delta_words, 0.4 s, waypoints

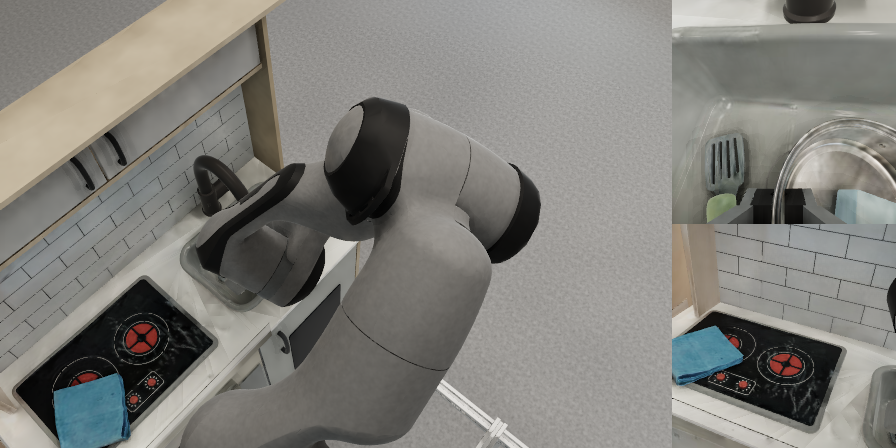R -144 1012 544, -43 88 19, 55 9 83, 6. Camera 1052, 0 86 52, 100 0 0

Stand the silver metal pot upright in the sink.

R right 1 down 17 away 1 tipnear 1 tipleft 1 close 6
